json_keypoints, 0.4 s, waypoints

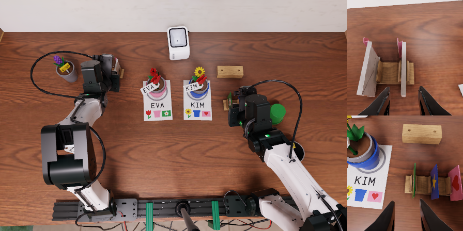R 335 -198 149, 70 7 -71, 8 -100 -2, 24. L 495 256 102, 76 -11 -64, -14 -99 0, 29. Camera 32 51 926, 33 -3 -94, -2 -100 3
{"right": {"points": [251.0, -206.3, 233.4, 333.7, -176.2, 148.9, 337.2, -220.5, 148.2]}, "left": {"points": [403.7, 269.2, 179.4, 491.4, 232.3, 102.3, 498.1, 280.6, 102.2]}}

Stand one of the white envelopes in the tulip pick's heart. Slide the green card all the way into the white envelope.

{"right": {"points": [258.5, -208.6, 184.6, 342.7, -186.8, 98.9, 342.3, -231.1, 98.8]}, "left": {"points": [403.8, 269.2, 179.6, 491.4, 232.4, 102.4, 498.1, 280.3, 102.3]}}
